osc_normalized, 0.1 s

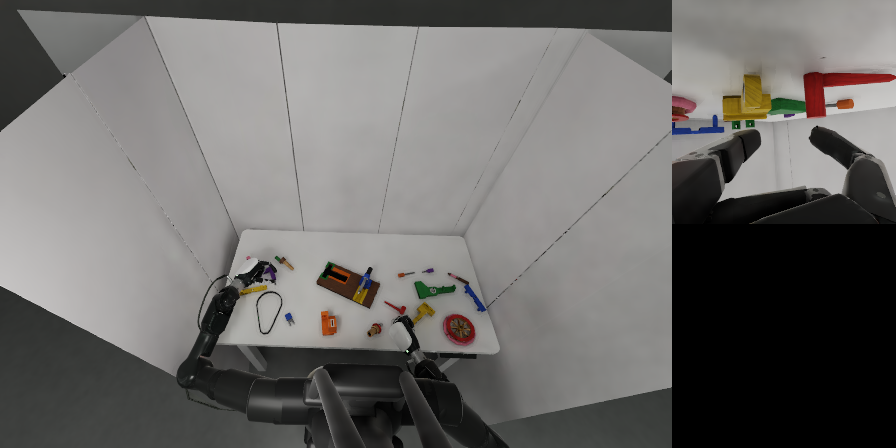R 321 -246 66, 73 -48 -49, 57 82 7, 36, tips -9 121 178, -7 179 178, -9 119 108, -35 125 113, -59 129 105. L 474 306 156, 6 -71 -70, 97 -12 20, 29, tips 8 124 181, 8 176 179, 12 121 112, 39 124 115, 64 129 106. Camera -107 55 1200, 64 -1 -77, 1 -100 1

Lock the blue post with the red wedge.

[0.027, -0.002, -0.001, 0.143, 0.113, -0.060, 0.19, 0.000, 0.000, 0.000, 0.000, 0.000, 0.000, 0.000, 0.000, 0.000, 0.000, 0.000, 0.000, 0.000, 0.000, 0.000, 0.000, 0.000, 0.000, 0.000, 0.000, 0.000, 0.35, 0.000, 0.000, 0.000, 0.000, 0.000, 0.000, 0.000, 0.000, 0.000, 0.000, 0.000, 0.000, 0.000, 0.000, 0.000]
